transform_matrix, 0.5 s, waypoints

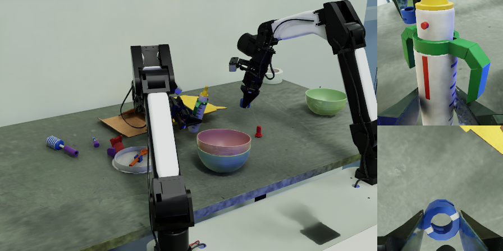R 431 -221 100, 23 16 -96, 71 -70 5, 33. L 430 -31 87, -15 -91 -40, -95 24 -20, 33. Camera -640 667 592, 78 -49 -38, -53 -85 0
right matrix: 0.665 0.712 0.227 0.431 0.697 -0.700 0.156 -0.221 0.270 0.054 -0.961 0.100; gripper: 0.033
left matrix: -0.279 -0.949 -0.145 0.430 -0.347 0.240 -0.906 -0.031 0.895 -0.202 -0.397 0.087; gripper: 0.033

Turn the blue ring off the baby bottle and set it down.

right matrix: 0.952 0.195 0.235 0.469 0.197 -0.980 0.017 -0.305 0.234 0.030 -0.972 0.026; gripper: 0.000
left matrix: -0.285 -0.946 -0.152 0.430 -0.348 0.250 -0.903 -0.031 0.893 -0.205 -0.401 0.087; gripper: 0.000
